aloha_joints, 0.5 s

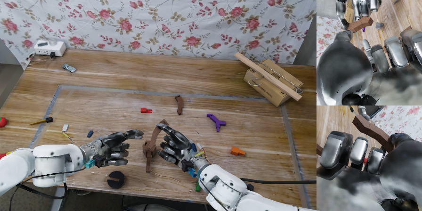R joints -27 -74 -78 -140 98 20 -32, 458 -13 223, 67 67 31, -36 -7 93, 12, tips 34 -148 240, 32 -169 240, 29 -143 144, 51 -138 138, 63 -148 117. L joints 62 59 12 -141 -110 38 52, 417 44 219, 27 -96 -8, 26 15 -95, 29, tips -43 150 229, -42 188 229, -14 157 133, 6 159 130, 23 168 117. Camera 36 -36 891, 60 4 -80, 6 -100 0
[1.086, 1.032, 0.210, -2.456, -1.912, 0.658, 0.905, 0.31, -0.043, 0.150, 0.229, -0.042, 0.188, 0.229, -0.014, 0.157, 0.133, 0.006, 0.159, 0.130, 0.023, 0.168, 0.117, -0.471, -1.287, -1.359, -2.446, 1.709, 0.349, -0.558, 0.12, 0.034, -0.148, 0.240, 0.032, -0.169, 0.240, 0.029, -0.143, 0.144, 0.051, -0.138, 0.138, 0.063, -0.148, 0.117]

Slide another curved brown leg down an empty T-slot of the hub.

[1.053, 1.044, 0.192, -2.327, -1.688, 0.694, 0.558, 0.34, -0.043, 0.151, 0.229, -0.041, 0.187, 0.229, -0.014, 0.157, 0.133, 0.006, 0.159, 0.130, 0.023, 0.168, 0.117, -0.381, -1.324, -1.352, -2.356, 1.550, 0.116, -0.477, 0.00, 0.034, -0.148, 0.240, 0.032, -0.169, 0.240, 0.029, -0.143, 0.144, 0.051, -0.138, 0.138, 0.063, -0.148, 0.117]
